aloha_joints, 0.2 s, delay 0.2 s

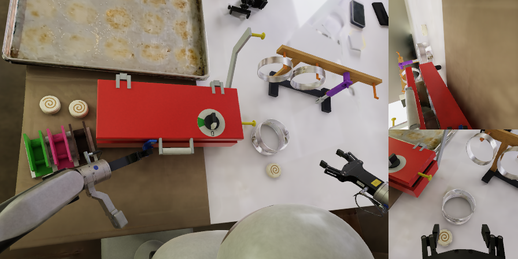R joints -69 43 107 -124 53 57 67, 250 -428 244, 74 31 -60, 39 -92 1, 69. L joints 61 101 -28 -126 36 -11 14, 333 92 67, 37 -86 -35, 1 38 -92, 17. Camera 153 203 864, 29 -31 -91, -11 -95 29
[1.070, 1.768, -0.485, -2.192, 0.632, -0.194, 0.236, 0.25, -1.209, 0.751, 1.874, -2.161, 0.922, 1.001, 1.169, 1.00]

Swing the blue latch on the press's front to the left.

[1.023, 1.751, -0.495, -2.205, 0.624, -0.239, 0.148, 0.14, -1.209, 0.751, 1.874, -2.161, 0.922, 1.001, 1.169, 1.00]
